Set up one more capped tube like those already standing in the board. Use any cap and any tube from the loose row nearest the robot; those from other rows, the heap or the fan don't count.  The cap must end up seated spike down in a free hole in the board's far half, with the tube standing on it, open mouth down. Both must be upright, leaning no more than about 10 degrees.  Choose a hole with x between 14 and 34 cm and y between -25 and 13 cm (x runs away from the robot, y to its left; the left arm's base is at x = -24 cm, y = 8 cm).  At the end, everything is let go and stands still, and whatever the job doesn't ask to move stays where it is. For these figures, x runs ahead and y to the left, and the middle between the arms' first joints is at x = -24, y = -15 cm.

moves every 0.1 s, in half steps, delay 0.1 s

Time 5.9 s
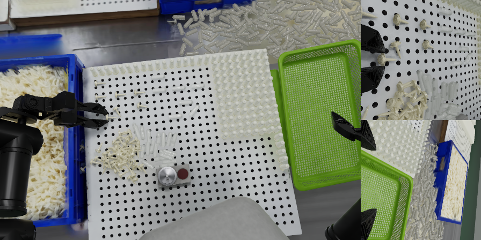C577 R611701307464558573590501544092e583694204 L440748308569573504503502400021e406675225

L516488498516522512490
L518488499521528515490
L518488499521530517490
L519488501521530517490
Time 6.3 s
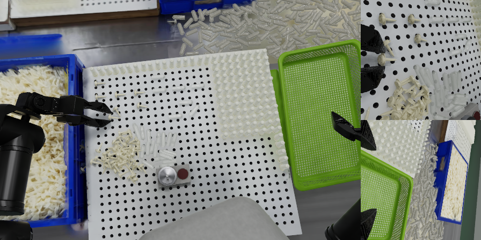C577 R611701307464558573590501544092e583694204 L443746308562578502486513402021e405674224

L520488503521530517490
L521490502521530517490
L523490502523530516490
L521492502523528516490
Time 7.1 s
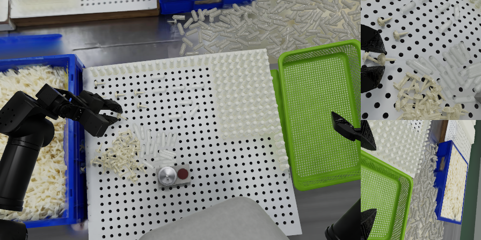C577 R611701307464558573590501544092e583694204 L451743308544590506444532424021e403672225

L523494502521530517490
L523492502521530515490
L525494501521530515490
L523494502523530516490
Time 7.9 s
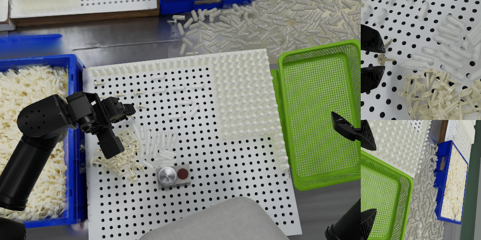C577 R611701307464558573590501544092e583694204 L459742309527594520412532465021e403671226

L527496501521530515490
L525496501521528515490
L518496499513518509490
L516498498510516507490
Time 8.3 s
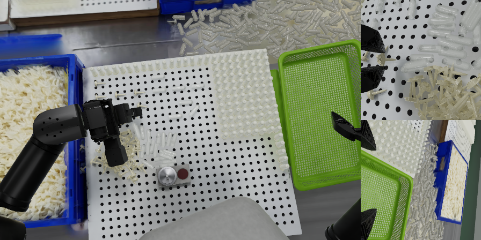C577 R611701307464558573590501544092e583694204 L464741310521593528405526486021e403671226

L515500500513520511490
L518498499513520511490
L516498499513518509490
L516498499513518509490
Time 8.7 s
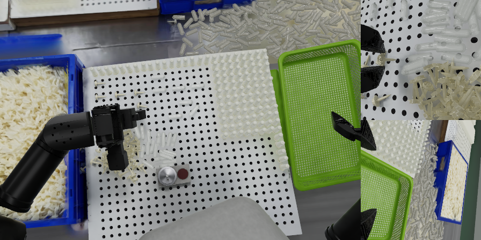C577 R611701307464558573590501544092e583694204 L466742310519592534402520499021e403671227

L514498498510516507490
L514498498508514506490
L510498499508512506490
L510498499510512505490
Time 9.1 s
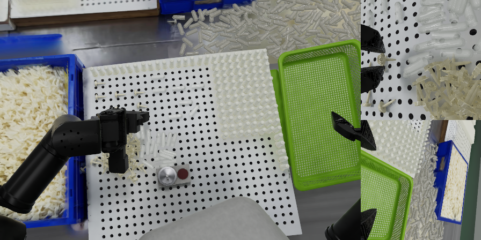C577 R611701307464558573590501544092e583694204 L468741310517591539402514511021e403671227

L512500499508512506490
L512502497506512507490
L512500499508512506490
L513498501507510504490
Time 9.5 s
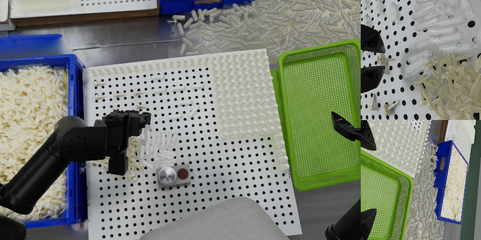C577 R611701307464558573590501544092e583694204 L470742310516589543402509519021e403671227

L512498497505510503490
L510500499507510504490
L508498500508510506490
L510500497508510506490
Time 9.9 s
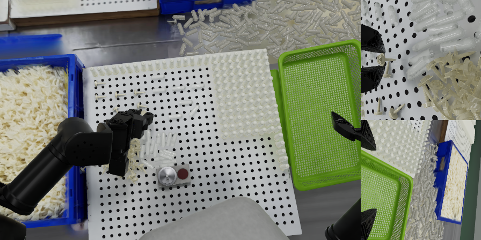C577 R611701307464558573590501544092e583694204 L471742311516587546403505525021e403671227

L510500499508512506490
L510500497505510505490
L506500498502506501490
L504498499
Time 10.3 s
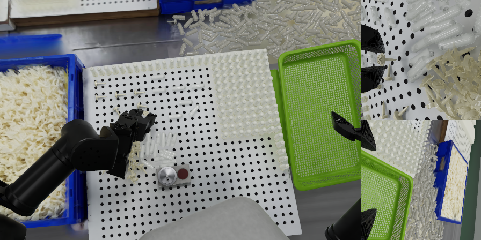C577 R611701307464558573590501544092e583694204 L473742310516586549405500531021e403671227

hold
hold
hold
L502504501
L503508503504500499490
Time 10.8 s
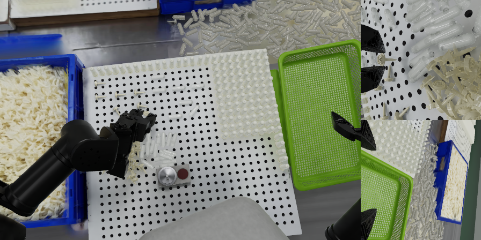C577 R611701307464558573590501544092e583694204 L473742310517586549405500532021e403671227

L502520501
L503530495
L501534496
L501532498
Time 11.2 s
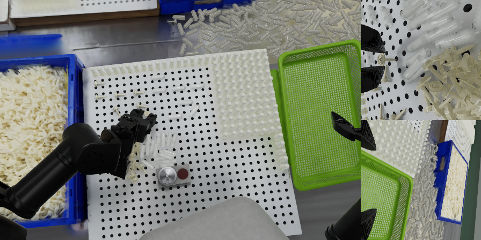C577 R611701307464558573590501544092e583694204 L473745311517585551405499532021e403672226

L503530497
L501520498
L503510497498500501514
L502504499500500500510
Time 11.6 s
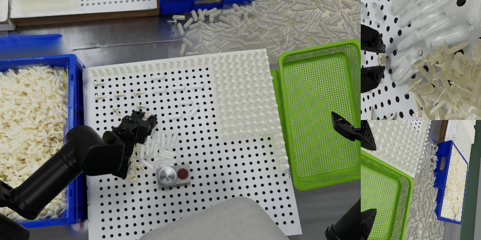C577 R611701307464558573590501544092e583694204 L473750311517585550405500532021e404673226

L502502499500500500507
hold
hold
hold
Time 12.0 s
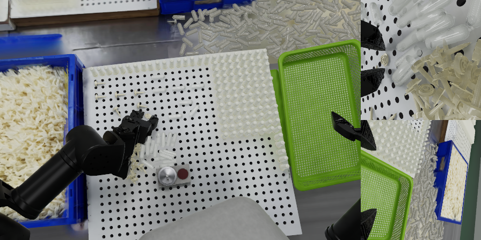C577 R611701307464558573590501544092e583694204 L473750311517585550405499532029e404673226

hold
L502490499
L502478499
L501468502
L497464505
L497466505
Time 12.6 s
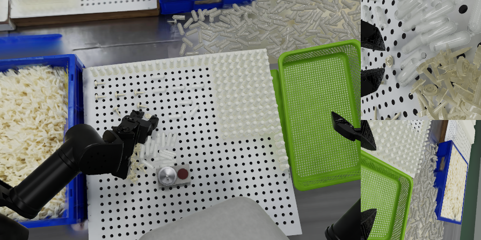C577 R611701307464558573590501544092e583694204 L474746310517585550405500532029e404672226

L499466504
L499466502
L499470502
L499484504
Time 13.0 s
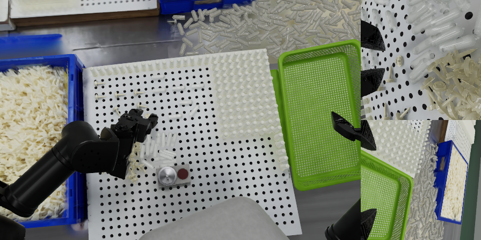C577 R611701307464558573590501544092e583694204 L474740310517585550405500532029e403671227

L499494504
hold
hold
L497496505500498500500e499496502
L491488513498492499500e497490511
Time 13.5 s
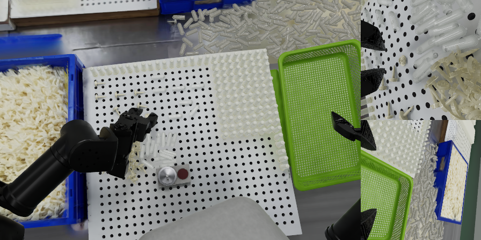C577 R611701307464558573590501544092e583694204 L474739311517585550405500532029e402670228

L482482526497482497500e491478521
L465474539495472497500e487466529
L450470543491466498500e487458535
L434466546489460499500e485452535
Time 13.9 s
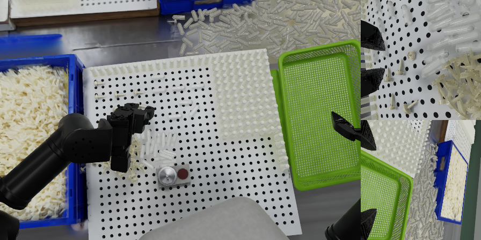C577 R611701307464558573590501544092e583694204 L470735315512587548402503518029e401665232

L421466543488454501500e485448534
L412468535485452504500e486448531
L412470527485454504500e487450527
L418472519487460504500e487456518
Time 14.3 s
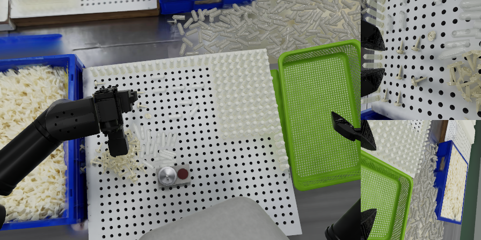C577 R611701307464558573590501544092e583694204 L455728322497591540401503485029e398656238

L434478510488468503500e489466512
L458484506492480502500e493478506
L482494503498492501500e497490503
L492500500
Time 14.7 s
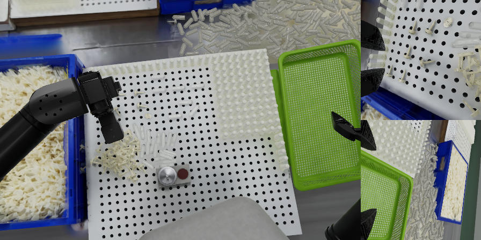C577 R611701307464558573590501544092e583694204 L444724324489594532406500467029e397650241

hold
hold
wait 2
R495500504e501500502
R478500517501494502500e500500508
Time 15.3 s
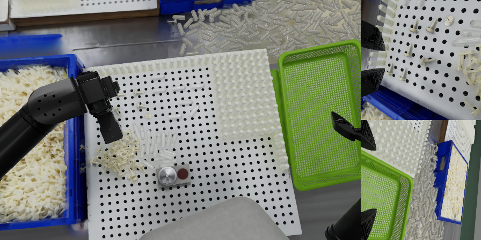C577 R611701307464558573590501544092e583694204 L444724324489594532406500466029e396650240

R452502537502484501500e503500518
R426502554504478501500e504500528
R402502564505472503500e504498534
R378502568505466503500e506498542
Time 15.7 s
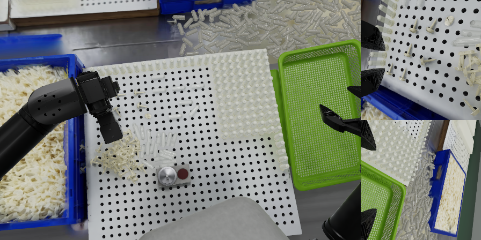C577 R600702315456556570585500553092e583694208 L444724324489594532406500466029e396650240

R360504569504462501500e507496548
R342506564504458499500e507494552
R331510555504454499500e506492557
R322514540503452497500e506490557
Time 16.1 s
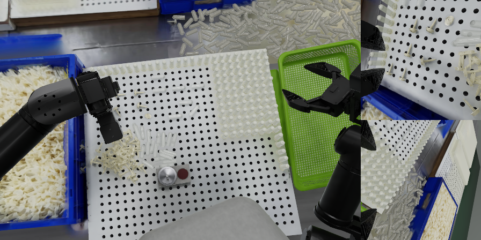C577 R572703328439554557568499574092e584693217 L444724324489594532406500466029e396650240

R320522525500452494500e506486557
R321530507500452492500e506484557
R329540493499454490500e507484552
R345550476499456488500e506482550
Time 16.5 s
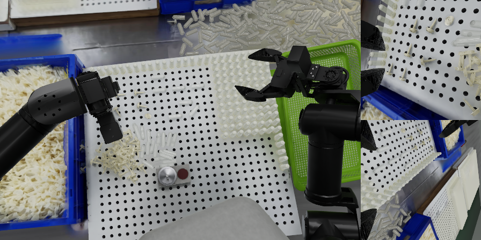C577 R537708332426557536540496591092e585690227 L444724324489594532406500466029e396650240

R362560462498458486500e507482546
R382570453496460485500e506480544
R405576446495464483500e507480540
R428576444495468483500e508482535
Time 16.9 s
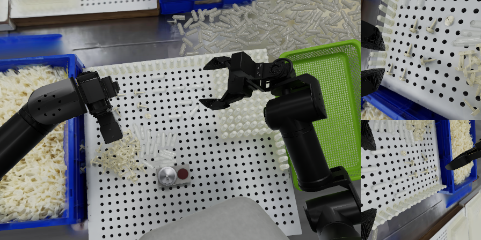C577 R511720325424564513513495599092e587687236 L444724324489594532406500466029e396650240

R447576445496472485500e507482531
R465572450496476485500e508484527
R481566456496482485500e507486523
R490554465496486487500e505488517
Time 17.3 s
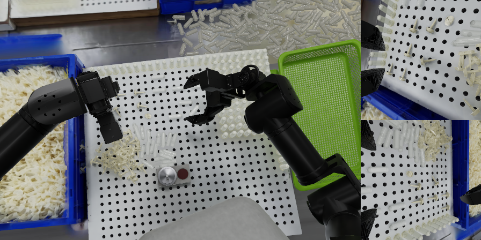C577 R501734314430572498494498600092e588684242 L444724324489594532406500466029e396650240

R495542474497490490500e504492513
R498524486498494494500e502494508
R502510493e501498504
hold
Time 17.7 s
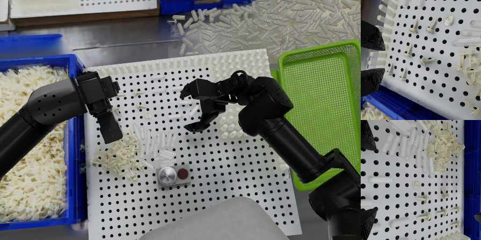C577 R499741310435575493488500599092e589682244 L444724324489594532406500466029e396650240

hold
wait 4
R498514501500500500460
R496524501500498500460
R496528499500500500460
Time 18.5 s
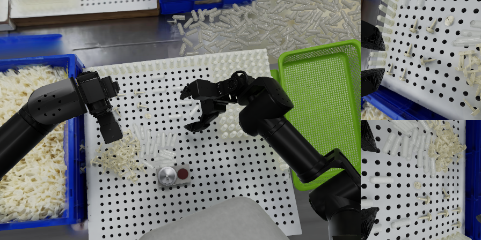C577 R500743310435576492488500599080e588682244 L444724324489594532406500466029e396650240

R494522500502500499460
R494518500500500500475
R495516497500500500485
R496512499500500500494
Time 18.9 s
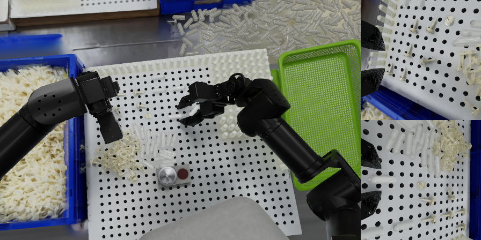C577 R499747310435576493488499599035e587683244 L444724324489594532406500466029e396650240

R495510497
R495512497
R496510499
R496510499
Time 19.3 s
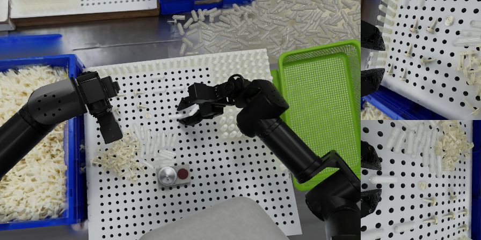C577 R499749310435576492487499599032e587683244 L444724324489594532406500466029e396650240

R496504499500500500475
R496502499500500500475
R496500499500500500481
R496500499500500500495
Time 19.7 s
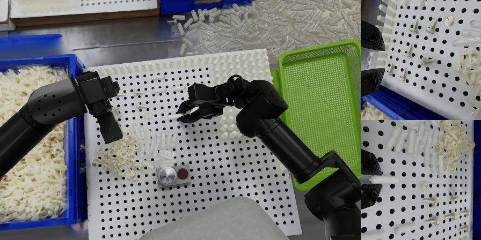C577 R499750310435576492487499599013e586683244 L444724324489594532406500466029e396650240

R498500501500500500495
R498500501500500500495
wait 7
R498494501504496499490
R496488501510492497490
R494484500513488496490
R496484499513486496490
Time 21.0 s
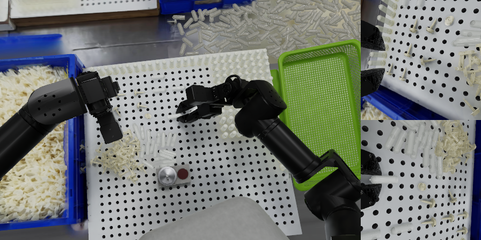C577 R498748310437577493484496599013e586683244 L444724324489594532406500466029e396650240

R494484500519480494490
R494484502527474492490
R492486500529472492490
R492488500529472492490
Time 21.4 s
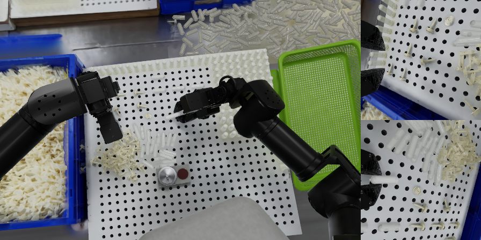C577 R496746310441581496469482593013e588681246 L444724324489594532406500466029e396650240

R489488499529472492490
R490486501529474492490
R489488499527474492490
R489488499527472492490
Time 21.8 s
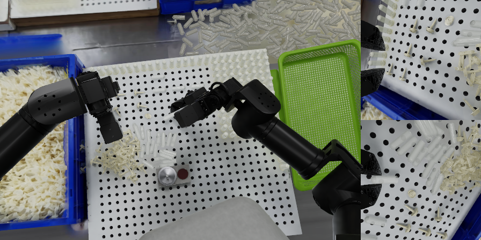C577 R494744310446584502451467580013e590679248 L444724324489594532406500466029e396650240

R487490499529472492490
R488490501529472492490
R487490499529472492490
R490490501529472492490
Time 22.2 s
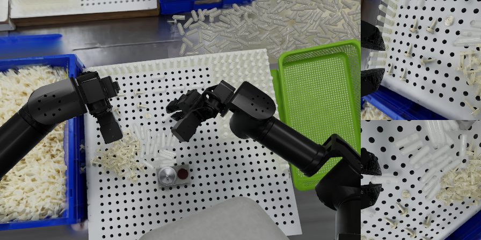C577 R492742310450586509434456561013e591677251 L444724324489594532406500466029e396650240

R487490498527472492490
R487492499527472492490
R485492500529472492490
R487492499529474492490
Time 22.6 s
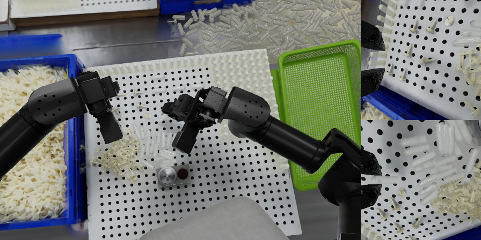C577 R489740310453587517422450537013e591675253 L444724324489594532406500466029e396650240

R487492498527472492490
R487494498527472492490
R488494501529472492490
R485494498529472492490
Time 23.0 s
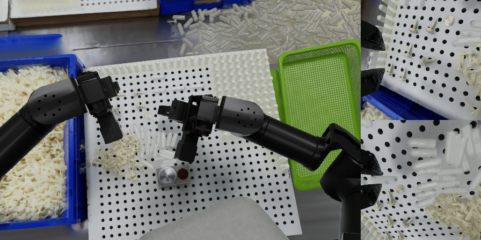C577 R486739311454585525414450510013e591672256 L444724324489594532406500466029e396650240

R485494498529472492490
R484494496527472492490
R487494498527472492490
R487494499527474492490
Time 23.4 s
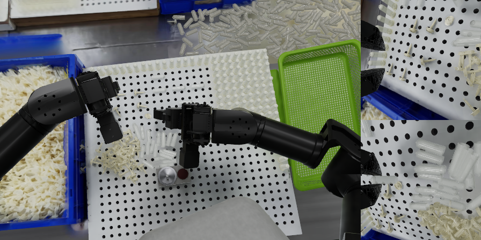C577 R483738311453582533412456483013e591670258 L444724324489594532406500466029e396650240

R487496498529474492490
R484496496529472492490
R484498494526472490490
R485496498526472490490
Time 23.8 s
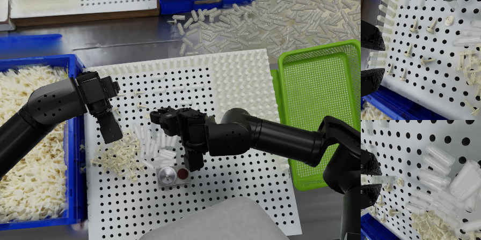C577 R480737311450577540415467459013e591668260 L444724324489594532406500466029e396650240

R482496497527472492490
R482496495527472492490
R488500493515482496490
R488498495513486496490
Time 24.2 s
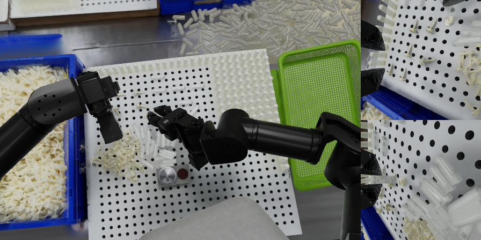C577 R477737311447572545423481439013e591666262 L444724324489594532406500466029e396650240

R489498497517484495490
R488500493517482495490
R488500493515482496490
R488500495517482495490
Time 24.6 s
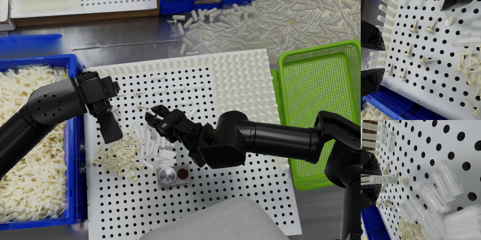C577 R475737311444568547430491430013e590665263 L444724324489594532406500466029e396650240

R488500495517482495490
R492500494512488497490
R495498495504494499490
R497498497
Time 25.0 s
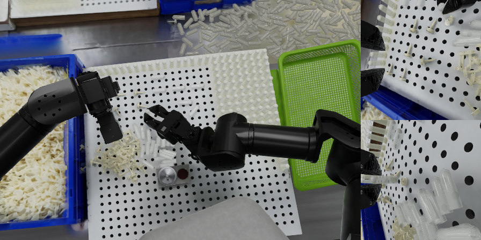C577 R474737311442565548436501423013e590664264 L444724324489594532406500466029e396650240

R497498497
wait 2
R497504497
R497510497
R498514499
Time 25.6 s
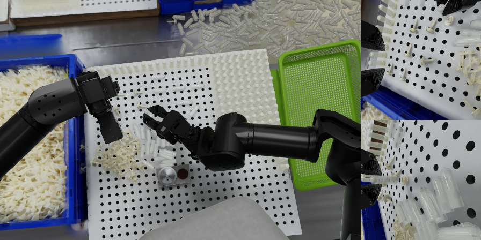C577 R473737311441565548437501422013e589664264 L444724324489594532406500466029e396650240

R501516498
R501514498
R501512498
R499512498
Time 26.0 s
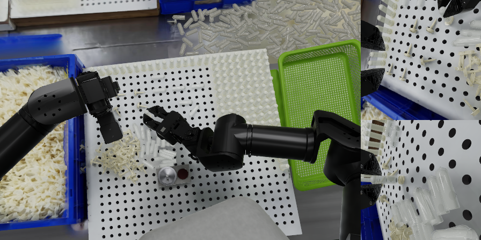C577 R473739311441565548437501422013e589665264 L444724324489594532406500466029e396650240

R499512496
R499508496
R501506498
hold
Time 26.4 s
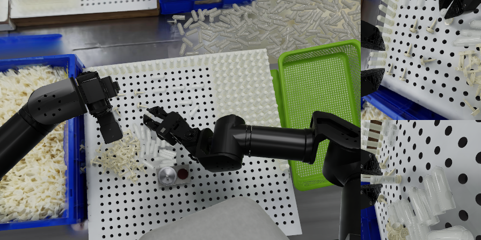C577 R473741311441565548437501422013e588666263 L444724324489594532406500466029e396650240

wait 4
R501502498500498500520
R501502498500498500520
R502502501500500500517
R501498502500500500508
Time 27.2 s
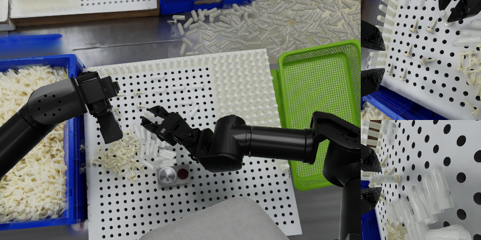C577 R473741310441565547438500422027e589665263 L444724324489594532406500466029e396650240

R511452495500500500510
R521404486500500500509
R510414497503500503507
R497460505
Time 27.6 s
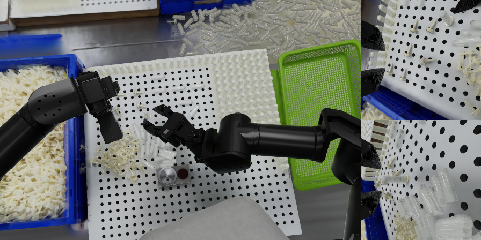C577 R475732308441566547438500422038e593662264 L444724324489594532406500466029e396650240

R501494502
R501496502
hold
hold
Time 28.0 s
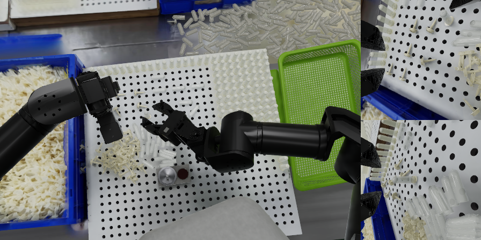C577 R475730308441565547438500422039e594661264 L444724324489594532406500466029e396650240

hold
hold
hold
hold
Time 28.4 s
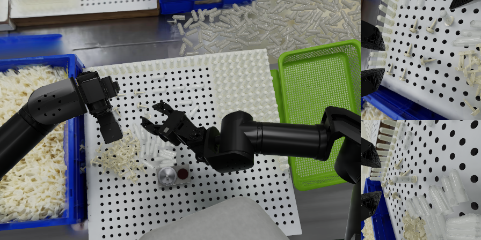C577 R475730308441565547438500422039e594661264 L444724324489594532406500466029e396650240

hold
hold
hold
hold
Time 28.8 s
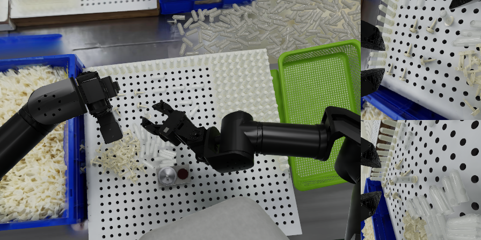C577 R475729308441565547438500422039e594661264 L444724324489594532406500466029e396650240

done
